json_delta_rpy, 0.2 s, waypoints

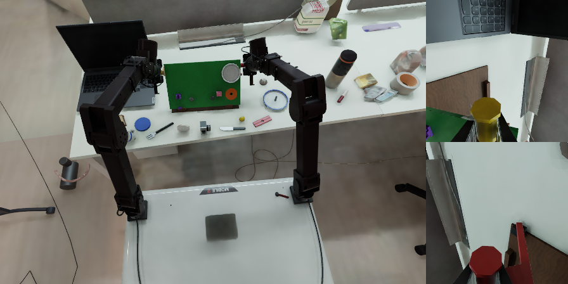R 578 -176 111, 70 15 -70, -71 3 -70, 18. L 518 200 168, 65 -3 -76, 76 -2 65, 19. Camera -198 31 886, 46 -3 -89, -10 -100 -2

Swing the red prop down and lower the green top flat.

{"right": {"position": {"x": 1.9, "y": 0.1, "z": 2.9}, "rotation": {"roll": 0.2, "pitch": -0.7, "yaw": -0.1}, "grip": 0.00}, "left": {"position": {"x": -6.2, "y": 0.9, "z": 3.2}, "rotation": {"roll": 0.2, "pitch": 0.6, "yaw": -0.1}, "grip": 0.00}}
